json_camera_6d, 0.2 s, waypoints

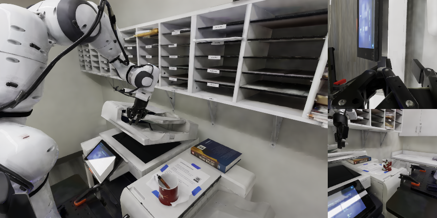R -177 80 929, -38 88 28, 69 7 72, 38. Camera 616, -1 -94 -34
{"arm": {"position": [-0.177, 0.080, 0.929], "rotation": [-0.613, -0.465, 0.639, 0.693, 0.072, 0.717], "gripper": 0.038}}

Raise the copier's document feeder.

{"arm": {"position": [-0.185, 0.078, 0.910], "rotation": [-0.731, -0.348, 0.587, 0.638, -0.042, 0.769], "gripper": 0.000}}
